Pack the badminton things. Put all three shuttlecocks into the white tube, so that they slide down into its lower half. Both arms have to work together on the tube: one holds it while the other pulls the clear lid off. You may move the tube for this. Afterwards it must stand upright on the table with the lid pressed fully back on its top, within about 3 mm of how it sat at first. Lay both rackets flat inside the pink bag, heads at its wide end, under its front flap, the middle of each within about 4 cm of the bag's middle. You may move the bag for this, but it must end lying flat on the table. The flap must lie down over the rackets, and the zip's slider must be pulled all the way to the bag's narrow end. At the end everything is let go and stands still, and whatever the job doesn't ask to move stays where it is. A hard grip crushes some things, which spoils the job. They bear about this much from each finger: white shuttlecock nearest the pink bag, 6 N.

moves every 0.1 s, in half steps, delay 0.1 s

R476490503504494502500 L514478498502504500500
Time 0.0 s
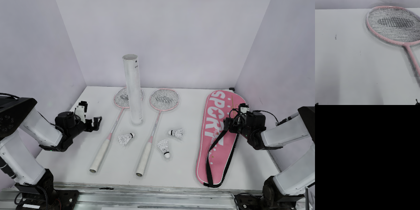C541 R606647387509546588401497512093 L419647394519540590598497481093

R450480504508488503500 L526456497504508500500
R424468507515482504500 L540430495508512497500
R408458509519478504500 L550406498512514497500
R409446513523480505500 L553404502512514497500
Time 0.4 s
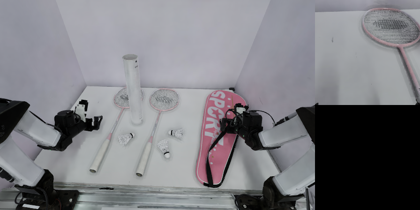C541 R598647386502546589400496504093 L422642393521539589598497478093

R439448513523490505500 L539432505506510497500
R442442517525490507500 L537436506504510498500
R438434520527490507500 L539436503503510496500
R420428522529486509500 L551416502505514495500
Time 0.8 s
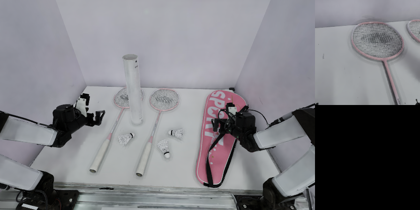C541 R586644387492541591400495493093 L428632392528537589596497471093

R436436520527490507500 L541420505509510495500
R437430526527490509500 L539416503509510495500
R433426530529490511500 L540422501507510495500
R415422532531486510500 L548412500507514495500
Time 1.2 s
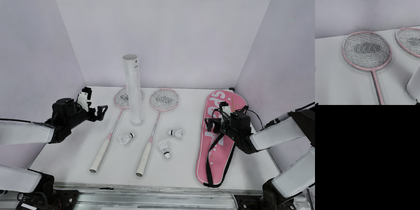C541 R577641386484537592401494485093 L433623392532533589594497467093

R431430530527490511500 L538418501509510495500
R433428528527490511500 L538414501509510495500
R431426528527490511500 L542416497507512495500
R413422529529484511500 L550404498509514495500
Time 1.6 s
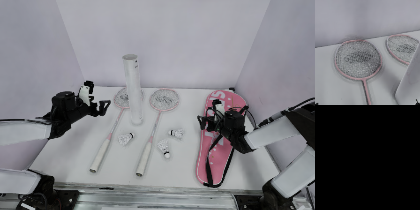C541 R565636388475529592403493475093 L440614391538531587592497461093

R429430527525488511500 L538414499509510495500
R428430525527488511500 L538412495511512495500
R424428523527486511500 L541414493509512495500
R406422523529482511500 L549400492509516495500
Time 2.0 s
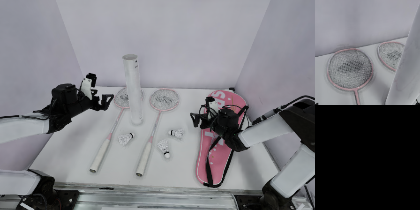C541 R555632389466523591406492467093 L445605391543529586590498456093

R426428521527486509500 L541408493511512493500
R426426519527486509500 L539408493511512493500
R424428517527484509500 L541410489511514495500
R403424518529480511500 L551398490511516495500
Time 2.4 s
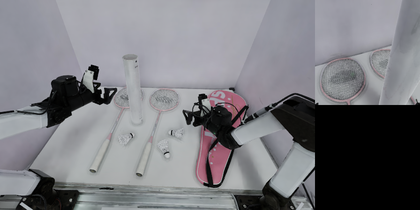C541 R544627391459516590409493460093 L451595391548525584587498451093

R421430516525484511500 L541410491511514495500
R423430513527482511500 L541416491509514495500
R419428510527480511500 L543424493508516497500
R403422512529476511500 L553412492508518497500
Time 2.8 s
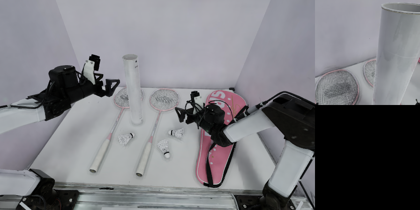C541 R535623393453509588412494453093 L456583390552521583585498447093

R416430506525480509500 L545424491508516497500
R418428504525480511500 L537436490508514497500
R424432505525480509500 L531452490506512499500
R420432506525480509500 L531452492506512499500
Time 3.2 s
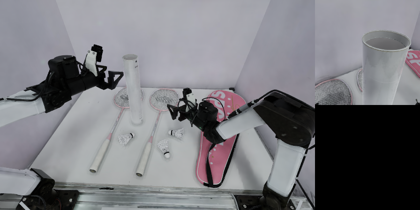C541 R524618394445502584416496445093 L461575390556518581582498443093

R424436503523480509500 L529448492506512497500
R439442499521484510500 L523452491508510497500
R447444498519486510500 L519462492506508499500
R454448500517488508500 L515470492506508499500
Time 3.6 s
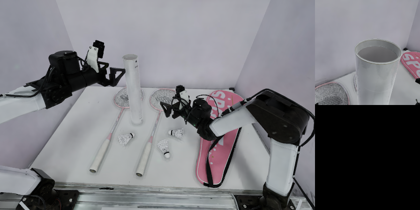C541 R516615395440497580420498440093 L464572390558517580581498441093

R458448499517490508500 L513472494506508499500
R460448499517490508500 L511472495506506499500
R461454497515490508500 L511470495506506499500
R462456499515490508500 L511470495506506497500
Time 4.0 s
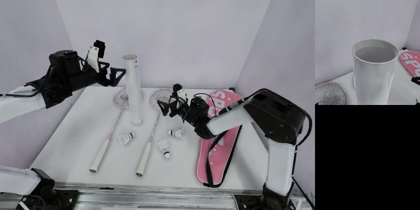C541 R512613395438495578422499437093 L464572389558518579581498441093

R462456499515490508500 L509472495508506497500
R465454496515490508500 L507484495506504499500
R471456495513492508500 L506492497
R477456495513494508500 L504492498
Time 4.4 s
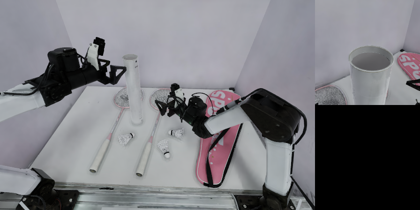C541 R510613395436494576424500436093 L465569389560516578579499439093

R479458496513494508500 L500492500
R479458496513496508500 L498494502
R479458496513496508500 L498494502
R483464496511496507500 L498494502
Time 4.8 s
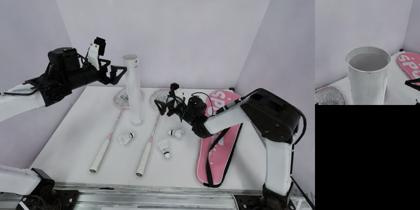C541 R509611395435491575424500435093 L466569389561516578579500439093

R490476497507498505500 L498496502
R498492500
hold
hold
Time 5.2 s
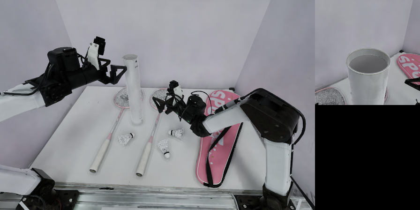C541 R507607395434486574425500434093 L466568389561515578579500439093

R500504500
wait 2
L517498520
L533492538
L549490559
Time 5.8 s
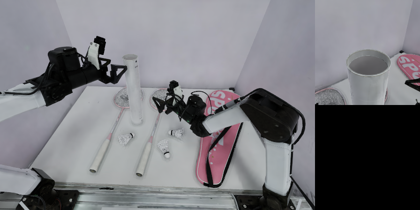C541 R507607395434487574425500434093 L467567391561515578579500439093

L556494564
L551496558
L545494555
L526492533
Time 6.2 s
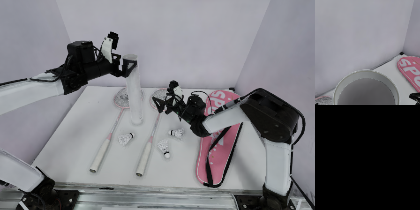C541 R507607395434487574425500434093 L477568401562516577578500437093

L512492515
L502494500
L500492496
L500492496500498498492
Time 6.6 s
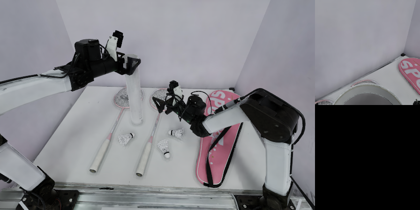C541 R507607395434487574425500434093 L478568404561516577578500438093

L500492496500498498492
L500492496500498498484
L500494496500500498484
L498494496500500498484
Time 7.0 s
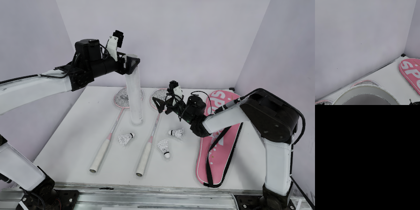C541 R507608395434487574425500434093 L479568404561516578579500438078

L498496498500500498484
L498496498500500498484
L498496498500500498484
L498496498500500498485
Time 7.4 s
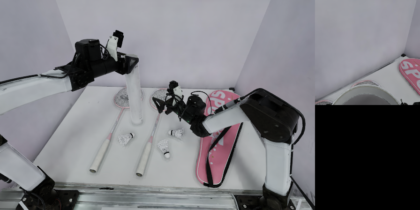C541 R507608395434487574425500434093 L479568404561516578579500438065

L498496498500500498492
L498496498500500500492
L498472496504500498492
L498448496507500493490
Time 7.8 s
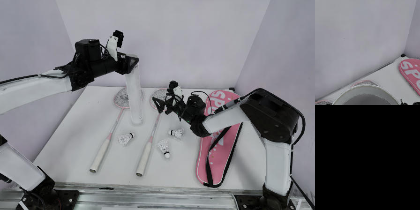C541 R507608395434487574425500434093 L479568404561516578579500438065

L502422500511500491490
L506406503515500488490
L533428520513500490490
L561468537507500495490
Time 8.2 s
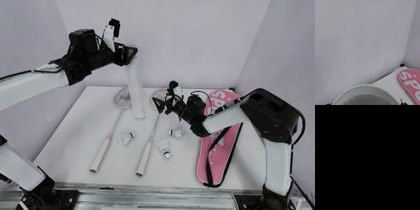C541 R507608395434487574425500434093 L478554403562506578579499438065

L572510550
L582542559495500505490
L578542561494498503490
L556524546
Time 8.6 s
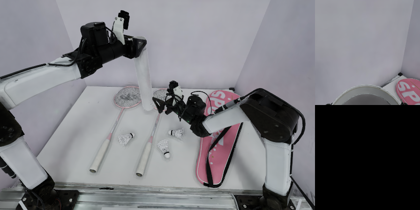C541 R507608395434487574425500434093 L490552410563504578578499437065

L538534530496498502490
L520550518495498505490
L510554513495498507490
L510566513493498507490
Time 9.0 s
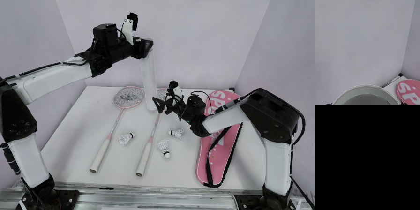C541 R507608395434487574425500434093 L494553412562504578578499438065

L512576513491498509490
L511576511491500509490
R486498516 L511570509491500509490
R472498532 L511568509491500509490
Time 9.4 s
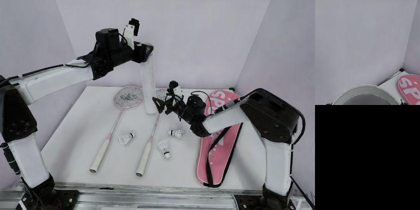C541 R507608395434487574425500434093 L494560413562509578579499438065

R454496552 L509556507493500507490
R445506561 L509548507495500505490
R457520547495500495500 L509544507497500504490
R463524541495500495500 L509540507
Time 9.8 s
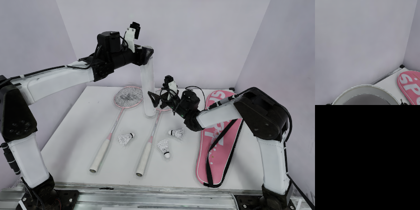C541 R500604402435484574425500434093 L494563413562511578579499438065

R466522536495500495500 L509538507
R466516538 L509534507
R470516534 L509532505
R475518529495500495500 L507524505497500504490
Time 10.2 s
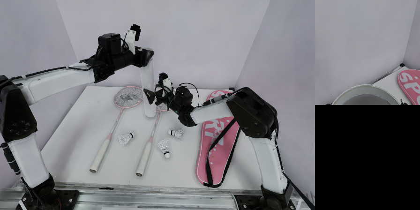C541 R495604407435484574425500434093 L495565413561512578579499438065

R479518525 L504516503
R481518522 L502508504
R482520520
R484520520
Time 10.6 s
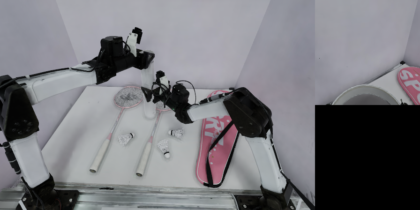C541 R493604410435485574425500434093 L495568414561513578579499438065

R484520520
R486518518
R490516513
R493516509
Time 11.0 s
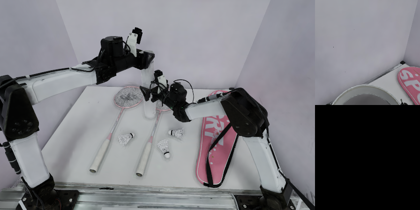C541 R491604412435486574425500434093 L495568414561513578579499438065

R497516506 L500498500498500502490
R497514506
R497514504500500498492
R498510504500500498492
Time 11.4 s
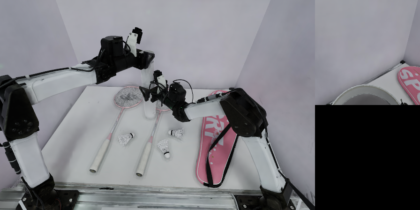C541 R490606413434487574425500434091 L495568414561514578579499438065

R500504502500500500484
R500496500502500500484
R500492500502500502484
R502494500502500502484
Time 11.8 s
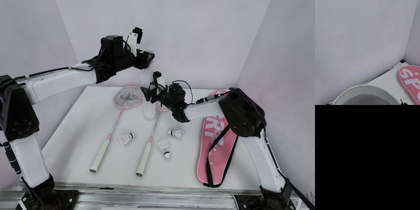C541 R490607413434488574425500434071 L495568414561515578579499438065

R502494500502500502484
R502496500502500502486
R502496500502500502492
R502496500502500502492
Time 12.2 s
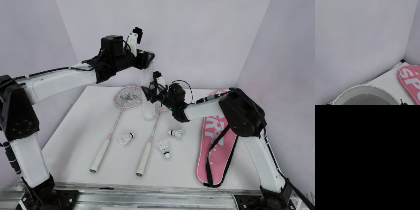C541 R490607413434488574425501434064 L495568414561515578579499438065

R502496500502500502492
R502496500
R502496500
R502496500
hold
L498484500500500500508
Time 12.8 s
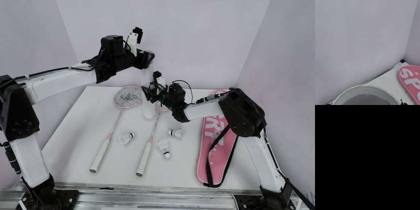C541 R490607413434487574425500434064 L495568414561515578579499438065

L498470500
L498458500
L494450501
R496508498 L492444501
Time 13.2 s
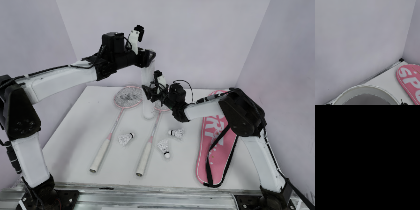C541 R491605413435484574425500434064 L497565413562518577578500437066

R496514498495498495490 L490436499
R496514498495498495490 L488446501503498496500
R496510498496498497490 L490488503
R498506498 L495528507491498505500
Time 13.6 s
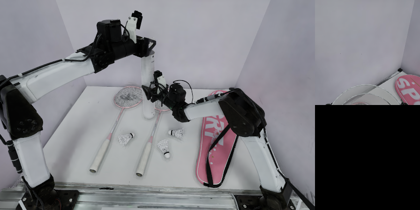C541 R491606413434486574425501434064 L497552412562509578578500437066

L495540509489498507500
L495536509491498505500
L495534507491498505500
R500496498 L495532507491498505500
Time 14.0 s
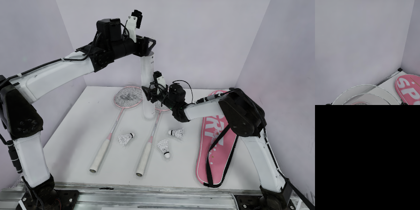C541 R491607413434488574425501434064 L497553412562511577578500437066

R500496498 L495528507493498505500
R500496498 L497524506494500503500
R500496498 L497518506
R500496498 L498514504
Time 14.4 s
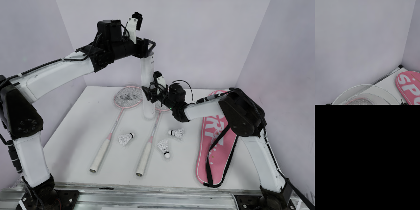C541 R491607413434488574425501434064 L496556413561515578578500438066

R500496498 L500504500
hold
L502494498
L502492498
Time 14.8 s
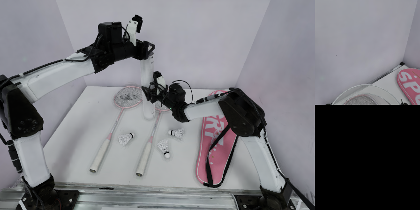C541 R490607413434488574425501434064 L496558414561516578579500438066

L502492498
L502492498
L502492498
L502492498
L502492498
L502492498
R500496500500500500530 L502492498
R500498500500500500530 L502494498
R502498500500500500523 L502494498
L502494498
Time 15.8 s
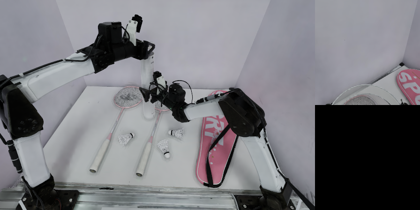C541 R490607413434487574425501434092 L496557414561515578579500438066

L502496498
hold
R518498480
R538500461
R555498441 L488498483
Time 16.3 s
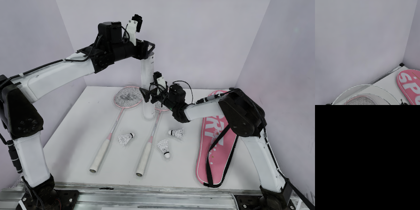C541 R492610411434490574425501434092 L496557414561515578579500438066

R560476432 L476498469
R562458430507502507500 L464498454
R542458451507502507500 L464482456
R529474458498504502500 L453464443508498497500
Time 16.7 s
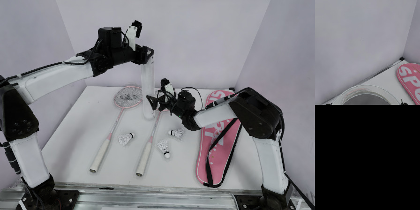C541 R501611402434492574425501433092 L494563411561519577579500438066

R518492464489506495500 L442468434508496497500
R519516457478508488500 L431488426504494500500
R517518470478508488500 L441488443506494499500
R517526476476510487500 L439502461506486503500
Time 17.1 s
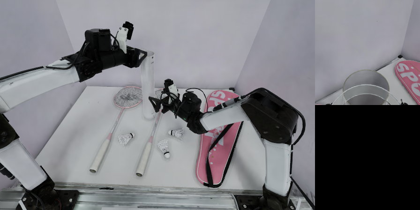C541 R503607393433494574426499433092 L485561401561518577579499438066

R518540480472512483500 L439526475507480507500
R517556474465514478500 L429556480504474514500
R513550478469512480500 L440546485506476513500
R515548478469512480500 L436536488508474513500
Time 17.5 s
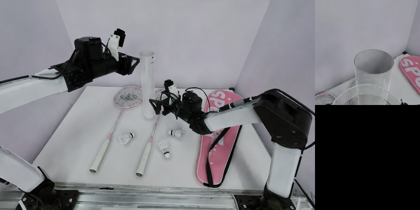C541 R503609389435505576424495435092 L478569397555521581583502444066

R519550478469514478500 L432532490512474513500
R523554473467514476500 L422546489510472515500
R519546476471512479500 L435538492510476513500
R519544476471512479500 L435538498507478511500
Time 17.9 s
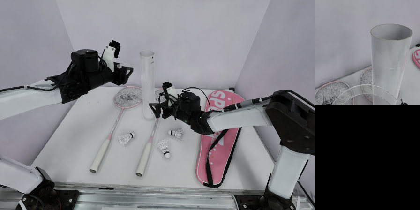C541 R504612385438519576422493438092 L470577395546523586587507452066

R521546475469514480500 L434544504507480511500
R521546471467514478500 L428560503505480511500
R517532478474512481500 L440548503505482509500
R517522478476512481500 L446546506505486507500
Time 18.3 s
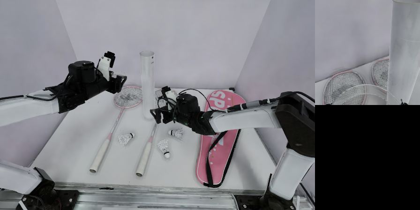C541 R505619380442535574420491441092 L462588395538526589590511458066

R516516480476514483500 L451544510505490505500
R515516474474514481500 L443560511502492504500
R513510478478512485500 L453550508502494504500
R517514478478512483492 L463548509502500502500
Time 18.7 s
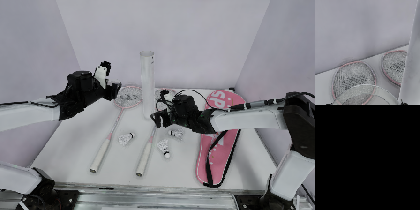C541 R505623376447547571418490444092 L454598397532528590592512463066

R521516477476514481492 L469548512502504500500
R521518473473514479484 L466564516500506500500
R517510478480512482484 L473564513498506502500
R519516476478512481484 L477572513496508502500
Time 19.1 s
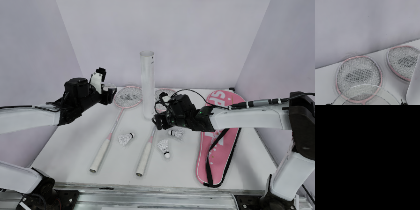C541 R506625372452557566415489448073 L448606399533528590593509464066

R523522473475514479484 L477570513496510502500
R522522469473514477484 L470578518496508500500
R519520476478512481484 L475566513496508502500
R523532473477512477490 L479568511498508500500
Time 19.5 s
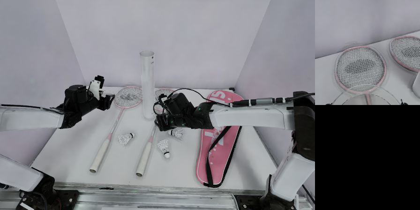C541 R507626367457566561413487452051 L443618402534532588592507462066

R525540471475512475495 L479564511500510500500
R524544467470512471500 L470576516498508500500
R521542473475510475500 L473566511498508502500
R523546471473510473500 L477562511498508502500
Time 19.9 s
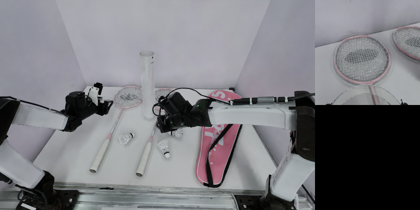C541 R508628363463574555411488456046 L439630404536536586592503460066

R526550465470510471500 L477560511500510500500
R521548459466508472500 L471572514498510500500
R520544463471506475500 L475568507498508502500
R523546459469508474500 L476566505498508502500
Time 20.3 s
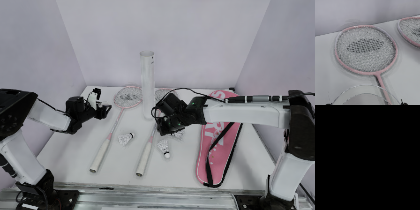C541 R509631359470583548409490461046 L434641407538538584591500459066

R525546455466508472500 L481560506500510500500
R522546451464508470500 L475566511500510500500
R527552440458508467500 L477570509498508502500
R534556431451510464500 L487558508502508502500
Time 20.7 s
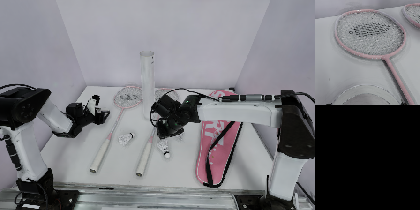C541 R509635354477590538407491465046 L430653407540542582590497457066

R536562429451512462500 L499544510508508503500
R538564429451512462500 L503538512510506503500
R537572443462508468500 L501520512512504503500
R535576459473506475500 L500498514512504503500
